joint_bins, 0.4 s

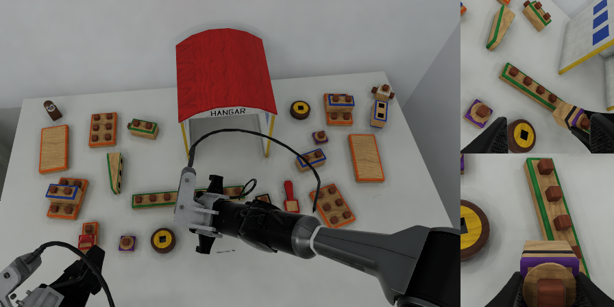R joints 49 108 -62 -9 3 -21, 311 82 81, 45 53 -72, 89 -28 36, 31. L joints -7 22 -14 -19 25 -27, 195 243 197, 85 -21 -49, 21 -73 66, 50. Camera 31 36 772, 50 -6 -86, -11 -99 0

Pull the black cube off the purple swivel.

129 119 161 117 58 107 0 97 154 109 150 133 45 136
